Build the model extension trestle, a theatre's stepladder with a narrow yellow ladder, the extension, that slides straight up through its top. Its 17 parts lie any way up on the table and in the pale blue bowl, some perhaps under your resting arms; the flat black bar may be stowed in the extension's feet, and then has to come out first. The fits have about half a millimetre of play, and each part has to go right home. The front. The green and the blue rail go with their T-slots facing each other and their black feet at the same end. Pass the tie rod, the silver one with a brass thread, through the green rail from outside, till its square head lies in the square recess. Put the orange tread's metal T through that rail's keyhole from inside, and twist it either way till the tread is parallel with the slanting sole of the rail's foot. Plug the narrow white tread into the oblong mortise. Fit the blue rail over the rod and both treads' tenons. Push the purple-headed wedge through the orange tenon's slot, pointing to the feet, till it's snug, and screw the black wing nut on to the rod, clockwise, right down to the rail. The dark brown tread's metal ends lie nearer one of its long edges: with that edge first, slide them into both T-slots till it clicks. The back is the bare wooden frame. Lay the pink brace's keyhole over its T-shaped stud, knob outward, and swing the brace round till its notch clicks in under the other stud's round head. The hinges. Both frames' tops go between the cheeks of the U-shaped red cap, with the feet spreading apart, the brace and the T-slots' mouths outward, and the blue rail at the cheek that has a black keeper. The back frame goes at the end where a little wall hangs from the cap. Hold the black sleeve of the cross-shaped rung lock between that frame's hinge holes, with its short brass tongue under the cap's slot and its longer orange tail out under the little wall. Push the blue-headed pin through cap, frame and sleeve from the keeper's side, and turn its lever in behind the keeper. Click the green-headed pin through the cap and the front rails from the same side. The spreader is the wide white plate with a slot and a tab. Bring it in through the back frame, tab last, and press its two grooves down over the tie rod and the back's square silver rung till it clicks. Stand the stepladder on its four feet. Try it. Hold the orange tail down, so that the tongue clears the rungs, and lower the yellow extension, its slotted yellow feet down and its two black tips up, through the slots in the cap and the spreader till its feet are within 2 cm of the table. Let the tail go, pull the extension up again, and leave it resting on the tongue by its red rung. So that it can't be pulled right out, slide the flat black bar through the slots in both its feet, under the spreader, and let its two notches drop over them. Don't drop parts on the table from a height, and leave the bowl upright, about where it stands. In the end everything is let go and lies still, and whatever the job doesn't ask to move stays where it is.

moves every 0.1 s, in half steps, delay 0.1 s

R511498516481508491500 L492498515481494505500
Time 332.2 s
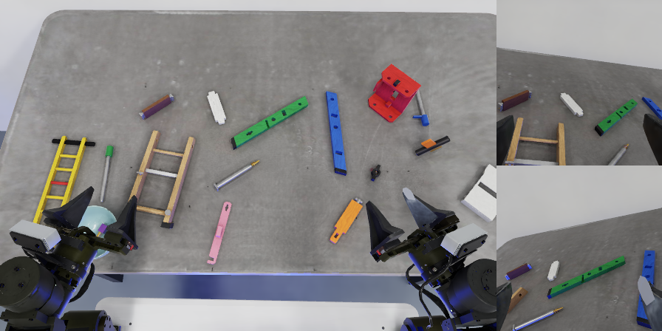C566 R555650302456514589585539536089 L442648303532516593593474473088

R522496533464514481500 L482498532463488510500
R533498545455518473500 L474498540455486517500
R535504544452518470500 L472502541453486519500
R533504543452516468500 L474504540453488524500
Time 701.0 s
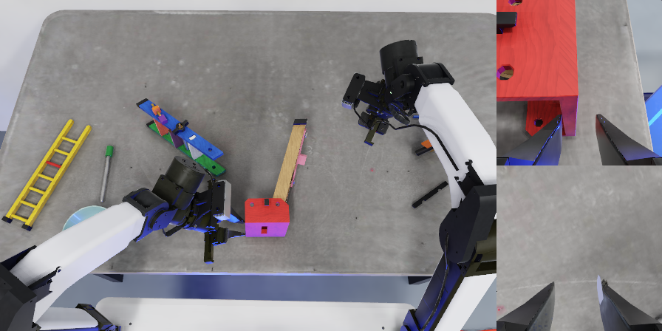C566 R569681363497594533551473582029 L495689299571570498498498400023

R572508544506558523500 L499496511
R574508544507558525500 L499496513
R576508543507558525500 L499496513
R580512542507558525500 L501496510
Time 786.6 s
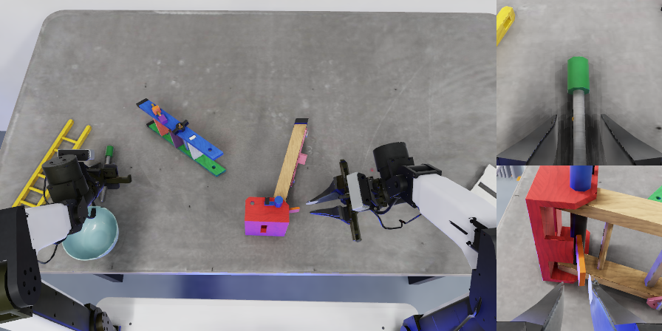C566 R530689309415552494493499600017 L412707343500568573600502499029

L498500507
L499498504
L499498502500498500471
L499498502500498500471
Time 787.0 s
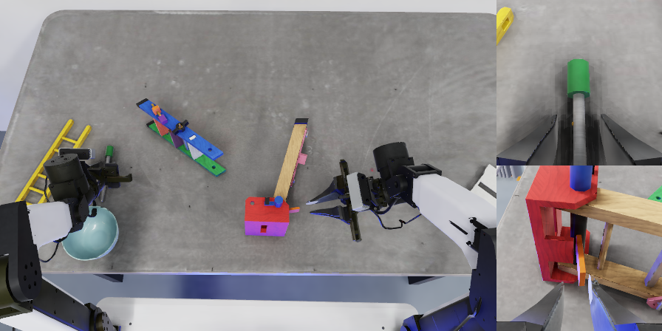C566 R530689309415552494493499600017 L412707343499568573600502499015

L499500502500500500485
L499500502500500500493
L499500502500500500493
L498500501502498499493
L500500500
hold
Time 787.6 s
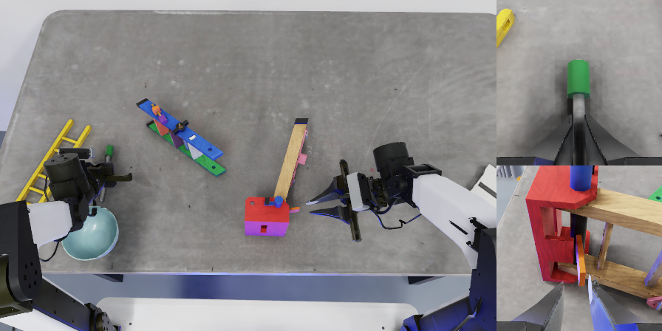C566 R530689309415552494493499600017 L412707344499567574600502499007

hold
hold
R491484507517490493500 L499478498
R484470511536482486500 L499454498
R481460514549476480500 L512424499503504497493
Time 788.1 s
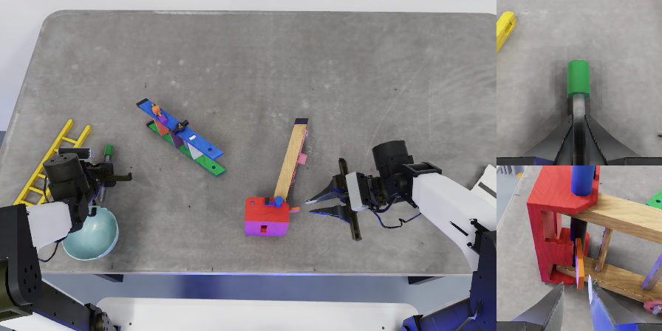C566 R528685311417556496485486598017 L412701344499567575600502500007

R483460513548474478500 L524408496505508496493
R485458513548474478508 L559408496513520488493
R486458510548476478508 L586418497520530482493
R486456510549476480510 L608434501525538478493
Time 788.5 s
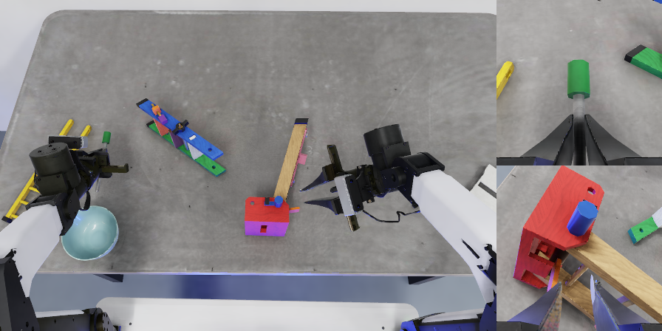C566 R525676313425566503467459585025 L423684344514558580599496486007

R486454510549476480506 L617448503529542477493
R488452510549476480506 L621454502531546477493
R488450510550478480500 L620452500533548476493
R489448511551478482500 L621452493531548477493
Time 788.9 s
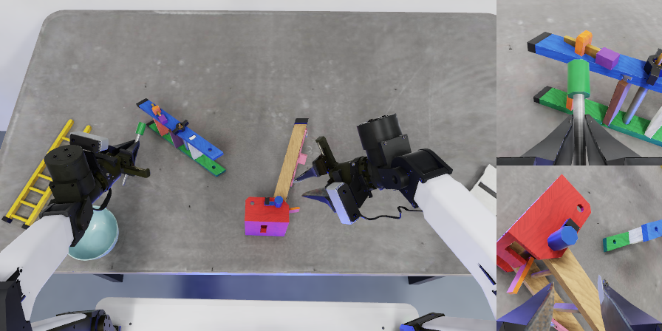C566 R522667315431571512452442565031 L443678344540542582591488461007

R489446511551478482500 L620452485529550477493
R489444511551478482500 L618450476527550478493
R488442510551480482500 L614452470528552480493
R489440511553482481500 L611450465526552480493
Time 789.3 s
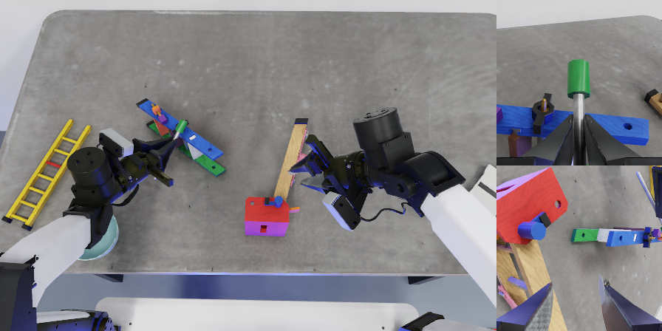C566 R519654317436571528436430532032 L468670339572519567569485429007

R489438513553482481500 L609448459526552480493
R484438517553482481500 L609442457526554482493
R481438520555482481500 L606440456527554484493
R474458526546488485500 L599442454523552485493
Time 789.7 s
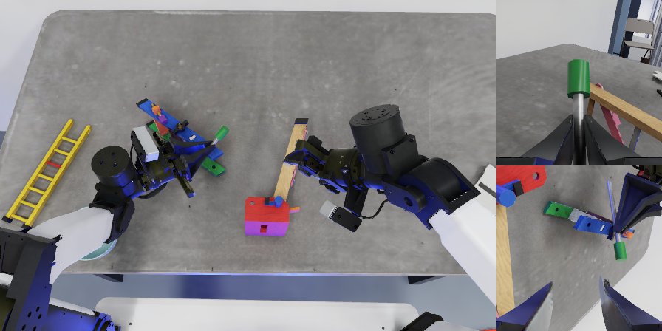C566 R516644319439568540427432504032 L486662333590503544544491411007

R468476534539492489500 L595446453521552486493
R478490525523496494500 L574456461516542489493
R492492515512500497500 L555468468512532492493
R500492506 L528482482507516496493
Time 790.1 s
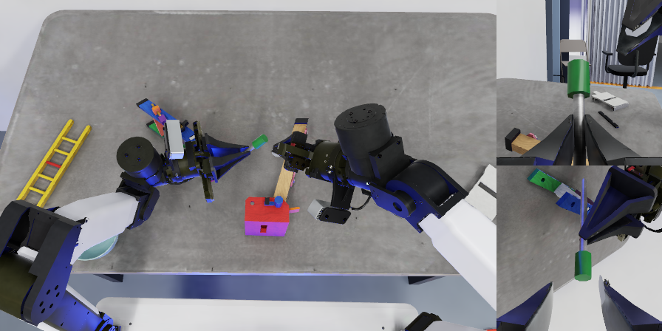C566 R512641322440564548424436491032 L501653325598493516516500401007

R500494506 L510494493502508499493
R499496504
R499496504
R499496504
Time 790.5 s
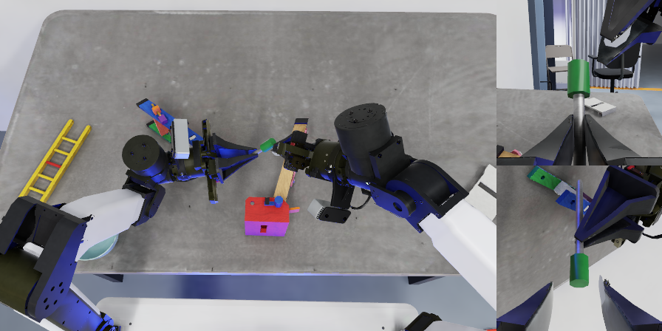C566 R512641322440564548424436491032 L502653324599492514514500401007

R499496504
R499496504
R499496504
R501496502
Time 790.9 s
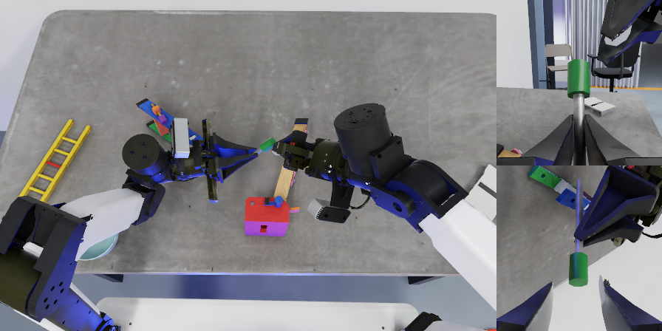C566 R512641323440564549424436491032 L502653325599492514514500401007

hold
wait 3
R490510509
R483516513501500502500
R483516513
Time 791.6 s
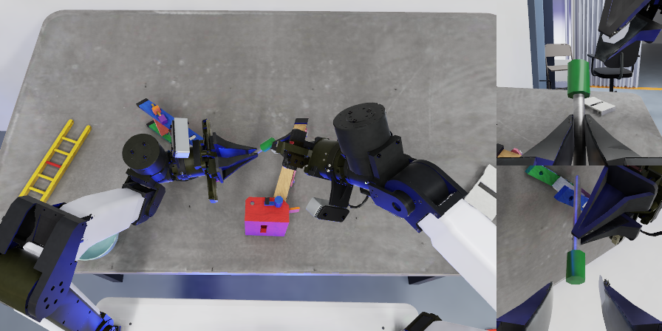C566 R510642324440563549424436490032 L502653325599492514514500401007

R486516510
R488514510
R490516509
R490516509
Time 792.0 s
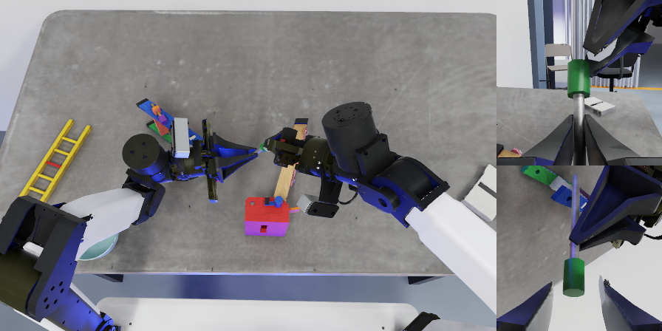C566 R508644326440563549424435490032 L502653325599492514514500401007

R491510507
R493512506
R491512507
R493512506
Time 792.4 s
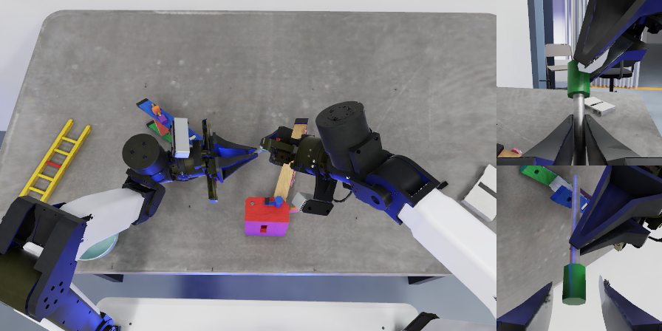C566 R507646327440563549424435490032 L502653325599492514514500401007

R497508503
R498506501
R500504500498502501469
R500504500498502501469
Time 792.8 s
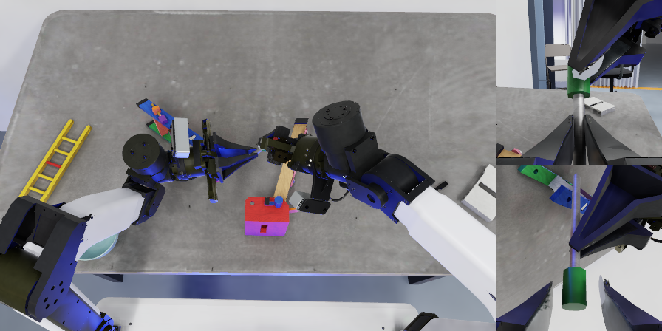C566 R506646328440563550424435490017 L502653325599492514514500401007

R500504500498500501482
R498504499499500502486
R498504499499500502486
R498502499498500501486
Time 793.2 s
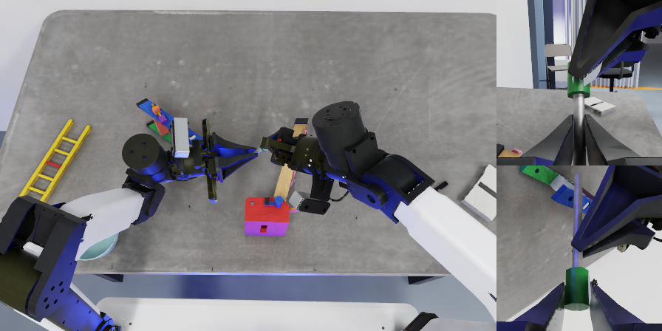C566 R507646328440563550424435491015 L502653325599493514514500401007

hold
hold
hold
hold
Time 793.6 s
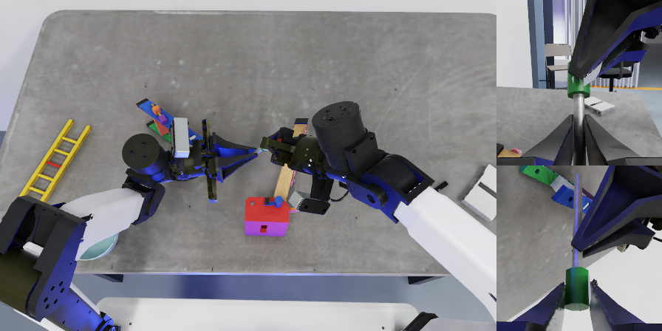C566 R506646328440563550424435491015 L502653325599493514514499401008

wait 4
L500500500502500499515
L500500500502500499515
L502498499500500500512
hold
hold
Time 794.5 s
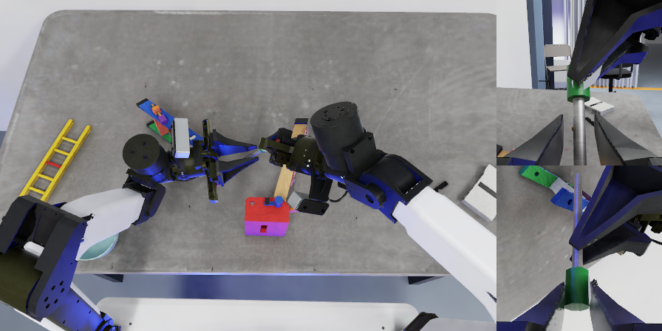C566 R506647327440563549424435491015 L502653324599493513513499401021

hold
hold
L470498496
L440498492
L436500516487494499500
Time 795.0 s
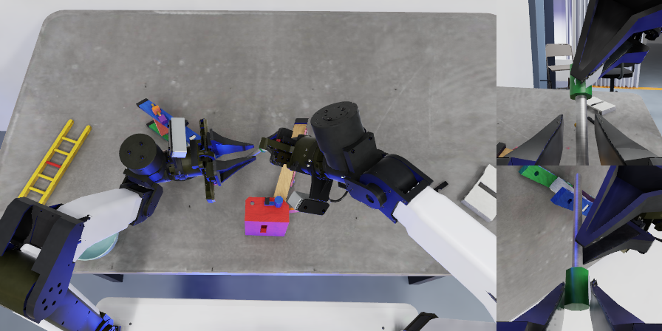C566 R506647327440563549424435491015 L496652325599493515515499401021

L449500539473490499500
L474504570456482500500
L492506589448478500500
L501514599442474500507
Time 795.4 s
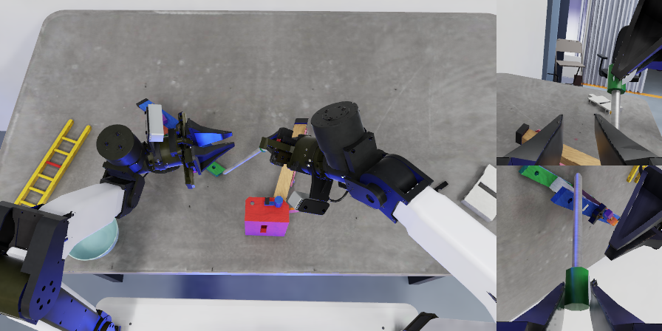C566 R506647327440563549424435491015 L492651337597497526524475406023

L501520599440472500507
L501522595440472502511
L502524591441470504507
L502528582443470505510
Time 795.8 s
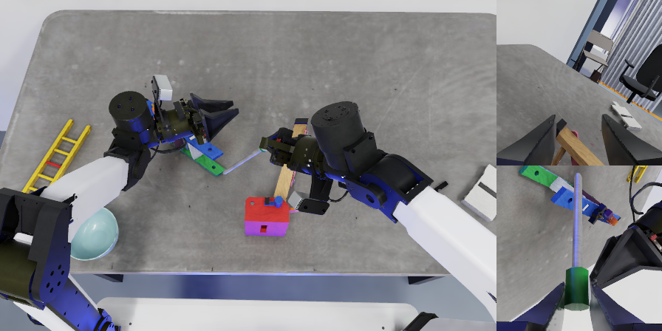C566 R506647327440563549424435491015 L492654355590511541540445426035

L501532579443470505507
R487516475503482489490 L498534569444468507508
R472530450506464478490 L497534563444468509505
R462540432509452473490 L494534554445466511500
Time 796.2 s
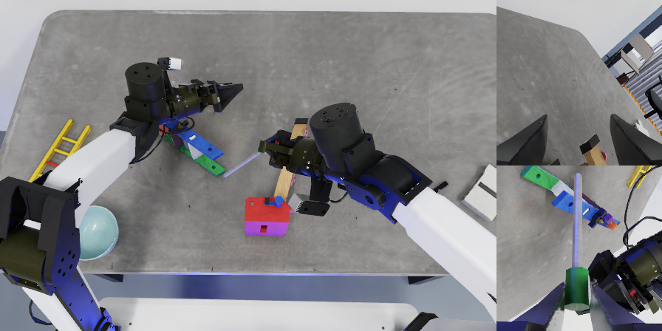C566 R504649324439566545422440483015 L493657367581528551553429453044

R462542432510450470490 L490538546447466511500
R465540433511448472490 L485538535448464514500
R465540435511448472490 L481538528449464516500
R469532442512452476490 L475536515449462518500
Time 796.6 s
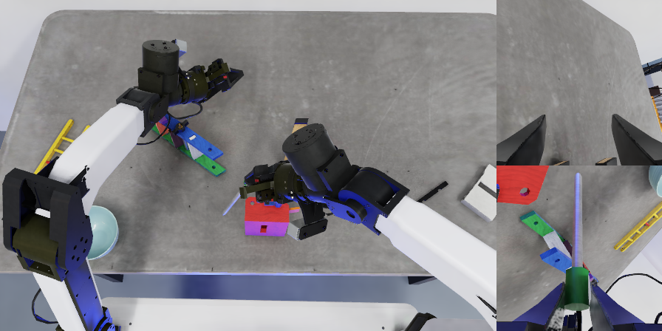C566 R496657310440575528424457451015 L491662375565554554567426494044

R473528447511458478490 L471536506451462520500
R485516469507474488490 L465534495453462524500
R494506487503488495490 L459532488455462525500
L452528476456462529500
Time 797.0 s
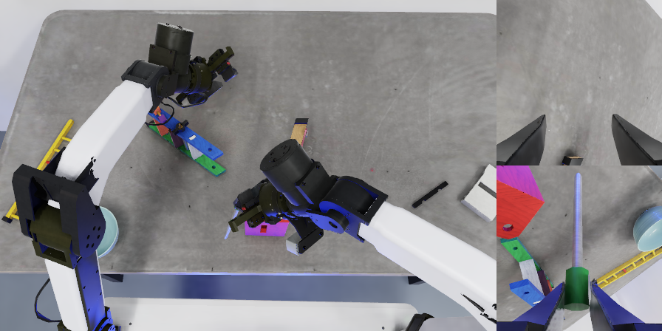C566 R493659305441578522429464439015 L486665374547573549573436525044

L447526467457460533500
L440522456460460536500
L432518450461460538500
L426514442464462541500
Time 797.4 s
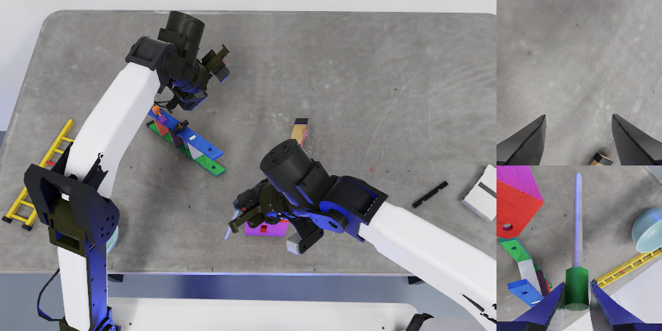C566 R493659305441578521430464439015 L476666367517592536573464558044

L418512438466462543500
L413520439469464546500
L408530447472466547500
L429546470481478534500
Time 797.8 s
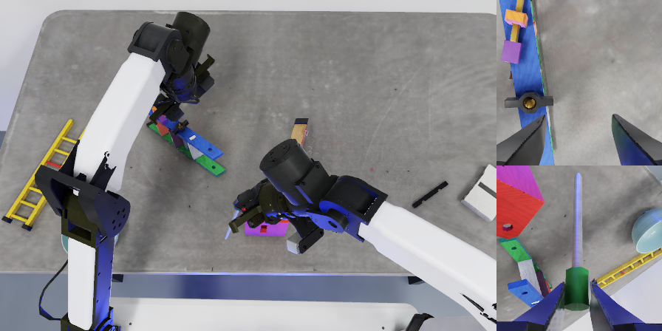C566 R493659305441578521430464439015 L462669357487597519565494576044

L452554491489488522500
L474536503497494511500
L487512506502496506500
L493502504
